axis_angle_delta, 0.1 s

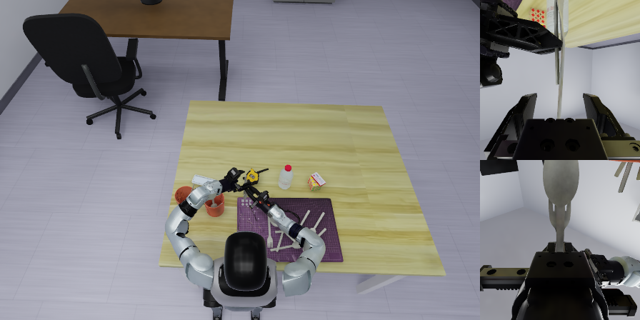R 368 26 197, 60 76 25, -78 62 -1, 9. L 375 30 259, 58 -75 -32, 79 61 -2, 56. Camera -184 20 1184, 57 4 -82, 9 -100 1

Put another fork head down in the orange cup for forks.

right gripper: 0.0
left position: 0.2 0.2 -0.1; rotation: 0.44 -0.43 0.79 1.0; gripper: 5.6
